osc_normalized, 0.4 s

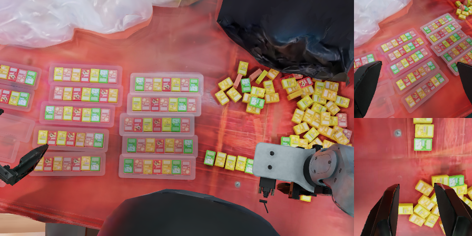R 220 -122 67, -3 24 -97, 100 7 -1, 35. L 152 276 180, 74 -32 -59, -35 -93 5, 82. Camera 103 27 799, 21 6 -98, 29 -96 0

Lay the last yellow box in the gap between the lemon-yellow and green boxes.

done
